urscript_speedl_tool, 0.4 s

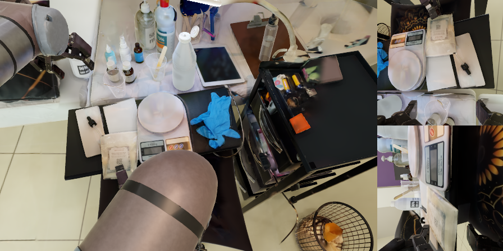R -164 726 240, -39 34 86, 6 94 -34, 59. L -274 539 463, 33 94 3, -94 34 -8, 87. Camera 752, 4 87 49, 100 -4 0

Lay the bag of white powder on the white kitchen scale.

speedl(in_tool([0.000, 0.002, 0.000, 0.00, 0.00, 0.00]), a=5) # right
rq_move(201) # right
speedl(in_tool([0.000, 0.000, 0.000, 0.00, 0.00, 0.00]), a=5) # left
rq_move(1) # left
